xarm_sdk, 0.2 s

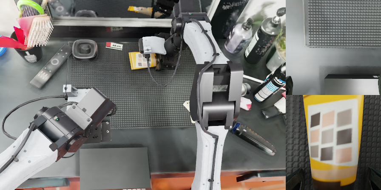R 493 -154 20, 10 38 -92, 99 8 14, 73. L 228 71 131, 35 0 -94, 3 -100 1, 98. Camera 9 -16 864, 38 -9 -92, -5 -100 8
right.set_servo_cartesian([493.1, -153.8, 20.1, 171.3, -21.5, 98.0])
right.set_gripper_position(629)
left.set_servo_cartesian([227.6, 70.9, 131.4, 179.1, -20.6, 2.0])
left.set_gripper_position(850)

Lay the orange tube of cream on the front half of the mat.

right.set_servo_cartesian([489.1, -153.8, 26.3, 170.4, -20.9, 97.6])
right.set_gripper_position(619)
left.set_servo_cartesian([234.2, 111.2, 149.4, 181.3, -21.4, 0.3])
